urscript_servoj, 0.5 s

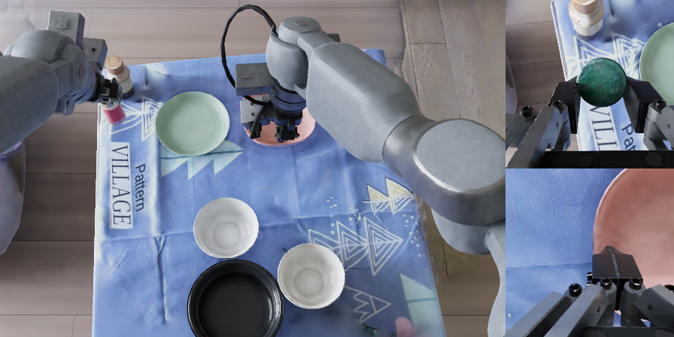R joints 11 91 -79 22 23 -23 -60, 647 -53 27, 6 3 -100, 100 -5 6, 0. L joints -39 -69 121 -60 -139 23 -4, 706 254 124, 42 -8 -91, -18 -98 1, 35. Camera 111 45 1035, 43 -3 -90, -8 -100 0
servoj([0.1968, 1.5894, -1.3780, 0.3925, 0.4083, -0.4047, -1.0534]) # right
rq_move(255) # right
servoj([-0.6808, -1.2002, 2.1204, -1.0405, -2.4319, 0.4085, -0.0643]) # left
rq_move(164) # left

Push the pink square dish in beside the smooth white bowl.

servoj([0.1946, 1.5337, -1.3142, 0.4981, 0.3344, -0.4665, -1.2470]) # right
servoj([-0.6876, -1.2112, 2.1419, -1.0405, -2.4439, 0.4024, -0.0566]) # left
rq_move(255) # left
